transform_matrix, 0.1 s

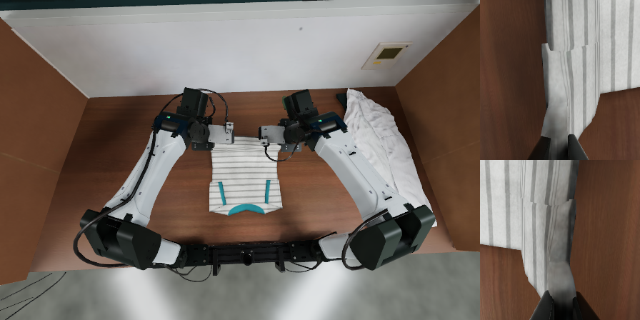R 372 -125 211, 39 15 -91, 92 -1 39, 11. L 387 118 215, 38 -19 -91, -92 4 -39, 11. Camera 62 26 804, 37 -1 -93, -4 -100 -1
right matrix: -0.053 0.921 0.387 0.372 0.988 -0.008 0.154 -0.125 0.145 0.390 -0.909 0.211; gripper: 0.011
left matrix: -0.111 -0.918 0.380 0.387 -0.981 0.041 -0.190 0.118 0.159 -0.394 -0.905 0.215; gripper: 0.011

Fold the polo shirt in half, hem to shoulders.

right matrix: -0.039 0.911 0.411 0.340 0.989 -0.024 0.148 -0.127 0.144 0.412 -0.900 0.214; gripper: 0.000
left matrix: -0.089 -0.912 0.400 0.347 -0.984 0.019 -0.175 0.121 0.152 -0.410 -0.899 0.216; gripper: 0.000
